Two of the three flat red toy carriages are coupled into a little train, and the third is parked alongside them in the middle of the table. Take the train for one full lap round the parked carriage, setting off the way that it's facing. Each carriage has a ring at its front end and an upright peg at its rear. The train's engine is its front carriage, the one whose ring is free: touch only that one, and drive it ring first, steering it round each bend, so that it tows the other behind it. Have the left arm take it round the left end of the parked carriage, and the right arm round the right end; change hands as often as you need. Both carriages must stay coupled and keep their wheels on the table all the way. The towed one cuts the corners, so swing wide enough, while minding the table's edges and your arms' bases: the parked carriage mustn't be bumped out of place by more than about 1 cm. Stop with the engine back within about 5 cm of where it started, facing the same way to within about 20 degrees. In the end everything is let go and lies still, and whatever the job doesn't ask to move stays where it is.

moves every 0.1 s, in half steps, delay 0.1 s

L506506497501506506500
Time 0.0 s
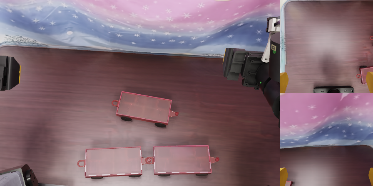C564 R561629337510555583599497490093 L423633328507589544600497491093

L511514493499510510500
L532530483498526518500
L550538473500540524500
L565544465503556528500
L569548465505562530500
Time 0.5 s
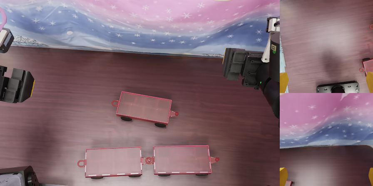C564 R561629337510555583599497490093 L430639325507592540596504473093

L573550469505568530500
L576554472505570528500
L578554474504570524500
L580556474506570520500
L590560471505570514500
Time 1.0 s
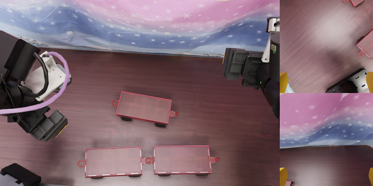C564 R561629337510555583599497490093 L448651316512594532569516429093

L597564468505570510500
L605570466500566504500
L611574465498562500500
L607582465494554497500
L605584462489548493500
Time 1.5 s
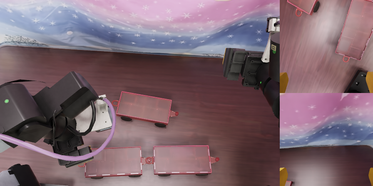C564 R561629337510555583599497490093 L467666307518596523527517405093

L589578461485538491500
L577568462485532489500
L551552469485522493500
L528540473488516499500
L516520480490510499500
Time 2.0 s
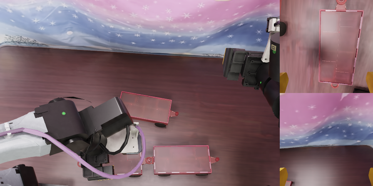C564 R561629337510555583599497490093 L479682302519598511508510401093

L508510483492508499500
L505506485494508499500
L503506486494506499500
L503506486494506499500
L500506484494506501500
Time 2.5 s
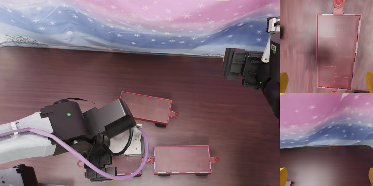C564 R561629337510555583599497490093 L480683302520598510507509401093

L501504486494506501500
L501504490496504500500
L499502494
L498502498
hold
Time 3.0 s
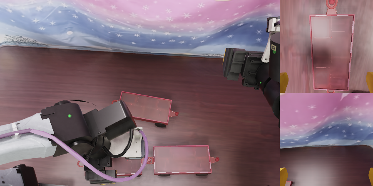C564 R561629337510555583599497490093 L481684300521598507504506400093

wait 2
L504508500498500504500
L510516497495498507500
L514530495493500513500
L518534496491500513500
L518534498493498511500
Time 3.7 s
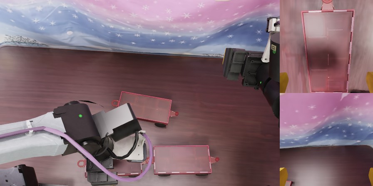C564 R561629337510555583599497490093 L481688299513599503502503400093

L516532502493498509500
L515528505495496507500
L512528503495496507500
L510526503497496506500
L508526503497496506500
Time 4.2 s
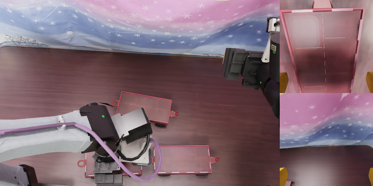C564 R561629337510555583599497490093 L482697298504600498502498400093

L506520503497496506500
L504516502497496506500
L504508502
L504502502
L506498503500496500495
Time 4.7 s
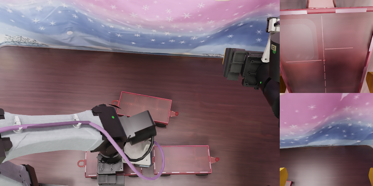C564 R561629337510555583599497490093 L482701298499600495502495400093

L504498502500496500495
L504498502500496500494
L504496502500496500494
L504496502500496500494
L504496502500496500494
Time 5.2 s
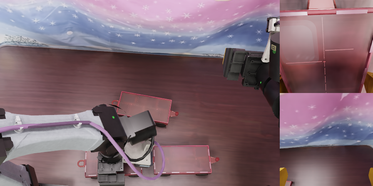C564 R561629337510555583599497490093 L482701298499600495502495400084

L504496502500498500494
L504496502500498498494
L502496502500500500494
L500496502500500500494
L500496502500500500494
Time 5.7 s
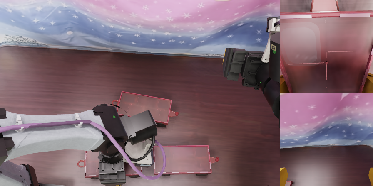C564 R561629337510555583599497490093 L482701298499600495503495400074

L498498500500500500494
L498500500500500500495
L498500500500500500495
L492494503502510498507
L488490503502518496500
L471492507502534498500
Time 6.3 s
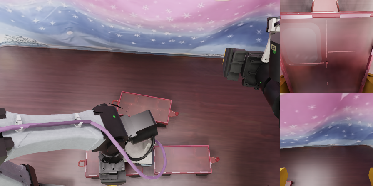C564 R561629337510555583599497490093 L483701298500600495502495400073

L453492509502546498500
L427496513502554500500
L409502513500558504500
L399504516501556506500
L399506520501554506500
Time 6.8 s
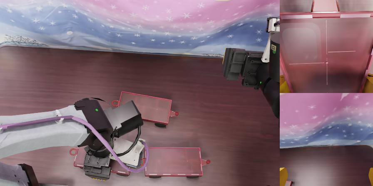C564 R561629337510555583599497490093 L475699302502600496480496402073

L402506522501546506500
L406506521503538506500
L415506518503530506500
L425508513503524508500
L440510506499516510500
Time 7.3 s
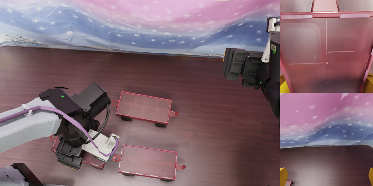C564 R561629337510555583599497490093 L460699309503600496465497406073

L449514497497508510500
L461512490497506510500
L469512487497506510500
L475510486497508510500
L475510486497506510500
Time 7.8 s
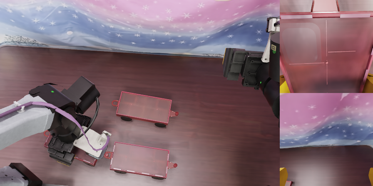C564 R561629337510555583599497490093 L456700311502600496464497407073

L475510486497506510500
L475510486497504510500
L477508486497504508500
L483506492499502506500
L492502497
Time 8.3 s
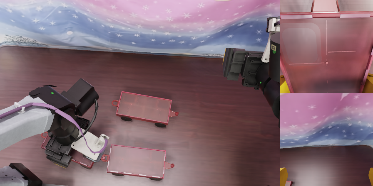C564 R561629337510555583599497490093 L454701309498600495462494408073

hold
hold
hold
L500500500500500500514
L502498500
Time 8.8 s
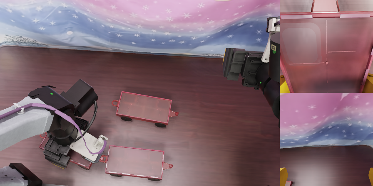C564 R561629337510555583599497490093 L453701309497600495461494408076

hold
L502498502502500498495
L502496504502500498507
L502494502502500498509
L502488502504500498507
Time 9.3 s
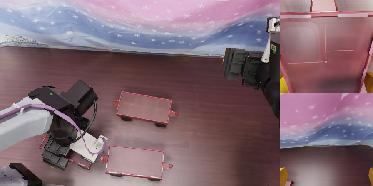C564 R561629337510555583599497490093 L453701309497600495461494408090

L500484500506500495500
L500472500511500491500
L500464500515500488500
L500454500521496484500
L500450500524492482500
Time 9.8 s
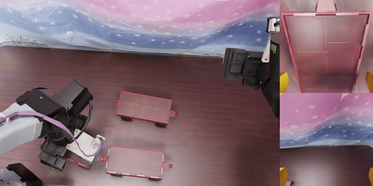C564 R561629337510555583599497490093 L453696309503600503461504408093

L500462502515470486500
L502476502503448492500
L507480505489410493500
L511472511487382489500
L518462518491360487500
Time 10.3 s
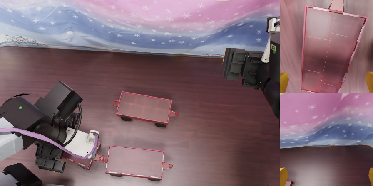C564 R561629337510555583599497490093 L452690308508599510486511402093

L522460522492348485500
L522466520492342485500
L520470520492340485500
L518476518493340487500
L518478518495340486500
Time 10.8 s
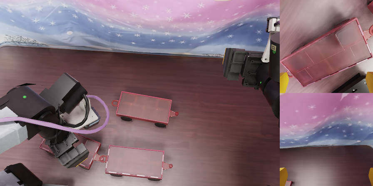C564 R561629337510555583599497490093 L453686309505600508568502427093

L518482518495340486500
L518484518497340486500
L516488521497340488500
L516490521497340488500
L516494521499342490500
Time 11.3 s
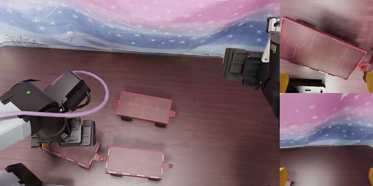C564 R561629337510555583599497490093 L454685308503600505599497512093

L516496521499344490500
L514498521501356492500
L514500521501370494500
L514500521504408496500
L514502519504440500500
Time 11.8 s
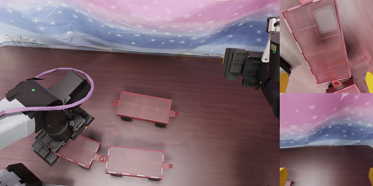C564 R561629337510555583599497490093 L454686308500600502557498582093

L514500521506466499500
L514498521508480499500
L512496521508488497500
L514496523510494497500
L514496523510496497500
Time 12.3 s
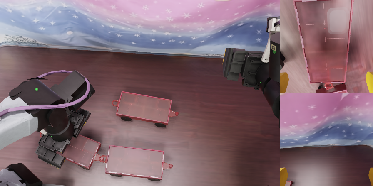C564 R561629337510555583599497490093 L454687308499600501541500591093

L514496523510496497500
L512496519508496499500
L510496515506498499500
L507494511
L505494508
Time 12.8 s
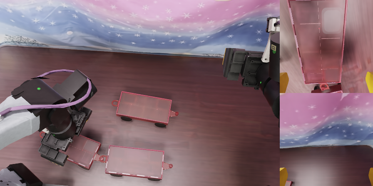C564 R561629337510555583599497490093 L456687310499600503539497592093

L502496504
hold
hold
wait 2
L494508499496502504500
L488516497493504509500
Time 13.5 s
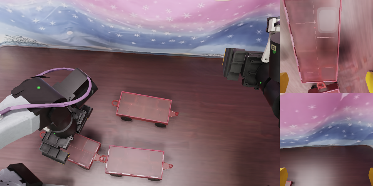C564 R561629337510555583599497490093 L456686311500600505539496592093

L483528496485502515500
L479536492480502520500
L481542490476502520500
L483542490478502520500
L483538492480502518500
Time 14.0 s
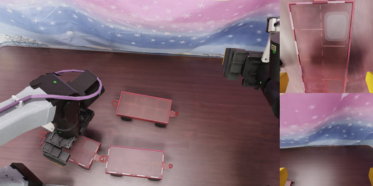C564 R561629337510555583599497490093 L454692309489599493539511591093

L485536491481502516500
L485532489481502516500
L483530490483502514500
L485524489485502512500
L485518491487502509500
